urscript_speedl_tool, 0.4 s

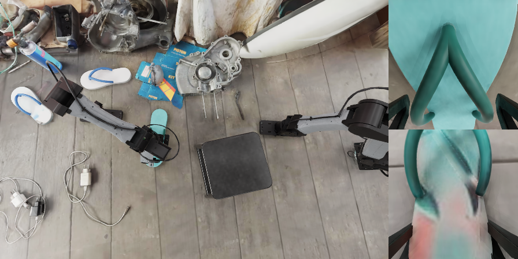R 808 874 49, 67 74 12, 11 7 -99, 75. L -178 846 115, 1 99 17, -99 -1 13, 97. Camera 890, 0 98 19, 100 0 0

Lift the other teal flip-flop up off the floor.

speedl(in_tool([0.000, 0.000, -0.001, 0.00, 0.00, 0.01]), a=5) # right
rq_move(0) # right
speedl(in_tool([-0.001, 0.001, 0.001, 0.00, 0.00, 0.00]), a=5) # left
rq_move(162) # left
